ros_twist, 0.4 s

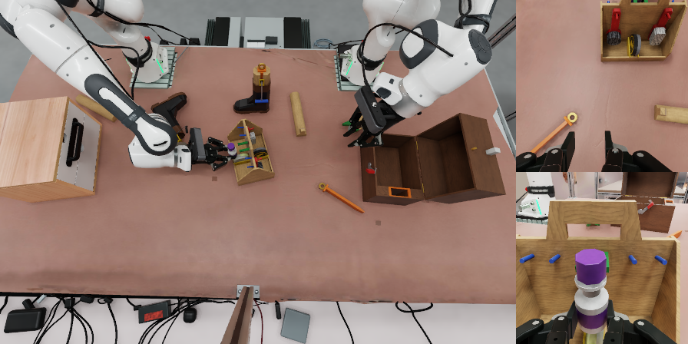R 476 -78 107, -23 88 -42, 97 25 0, 34. L 498 321 285, 9 -36 -93, -97 -24 0, 36. Camera 836 32 936, -32 -1 -95, -2 100 0

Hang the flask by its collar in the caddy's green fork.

right_twist: {linear: {x: -0.013, y: 0.041, z: 0.000}, angular: {x: 0.00, y: 0.00, z: 0.00}}
right_gripper: {position: 0.000}
left_twist: {linear: {x: 0.000, y: 0.000, z: 0.000}, angular: {x: 0.00, y: 0.00, z: 0.00}}
left_gripper: {position: 0.036}
